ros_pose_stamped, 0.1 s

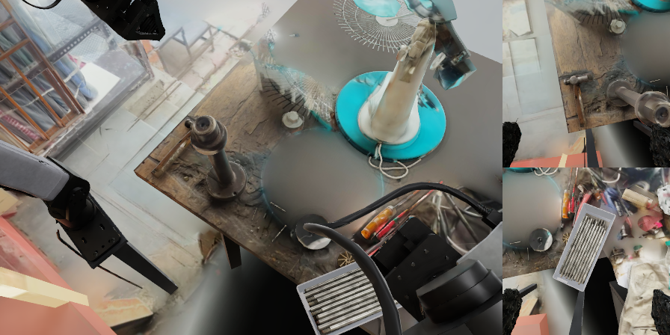R 269 -273 432, 45 2 -89, -1 -100 -2, 94. L 275 271 435, 47 -2 -88, -1 -100 2, 94. Camera 84 -183 822, 31 33 -89, 73 -69 0
right_pose: {position: {x: 0.2689, y: -0.2734, z: 0.4323}, orientation: {x: -0.972, y: 0.006, z: -0.233, w: 0.009}}
right_gripper: {position: 0.0940}
left_pose: {position: {x: 0.2747, y: 0.2706, z: 0.4351}, orientation: {x: 0.970, y: -0.004, z: 0.242, w: 0.011}}
left_gripper: {position: 0.0940}

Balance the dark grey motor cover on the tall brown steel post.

right_pose: {position: {x: 0.2727, y: -0.2649, z: 0.4195}, orientation: {x: -0.973, y: 0.000, z: -0.232, w: 0.010}}
